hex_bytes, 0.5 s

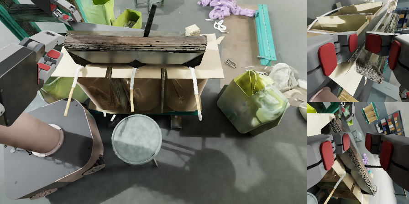R -303 347 371, 1 35 94, 49 -82 30, 40. L -406 563 745, 77 53 -36, 48 -85 -24, 11. Camera 1174, -3 89 45, 100 3 0

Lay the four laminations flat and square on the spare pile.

8008008008008008009D8800800800800800800E71
